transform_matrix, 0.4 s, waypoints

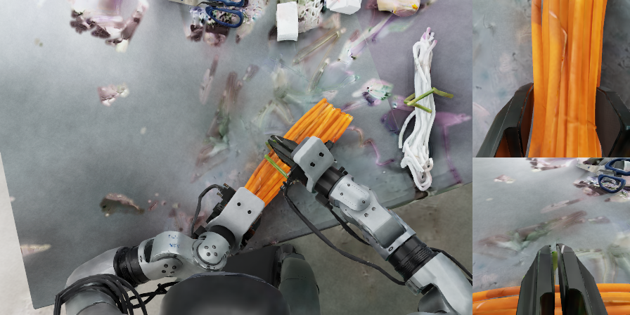R 305 -54 81, 60 74 -31, 77 -64 -4, 3. L 199 -11 22, 55 -38 -74, -58 -82 -1, 42. Camera 148 3 853, 16 1 -99, 4 -100 0
right matrix: 0.225 0.768 0.599 0.305 0.217 -0.639 0.738 -0.054 0.950 -0.036 -0.311 0.081; gripper: 0.003
left matrix: 0.601 -0.578 0.552 0.199 -0.434 -0.816 -0.382 -0.011 0.671 -0.010 -0.741 0.022; gripper: 0.042

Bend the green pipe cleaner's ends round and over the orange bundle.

right matrix: 0.073 0.791 0.607 0.300 0.072 -0.611 0.788 -0.061 0.995 -0.014 -0.102 0.083; gripper: 0.000
left matrix: 0.600 -0.578 0.553 0.200 -0.435 -0.816 -0.381 -0.011 0.672 -0.012 -0.741 0.022; gripper: 0.000
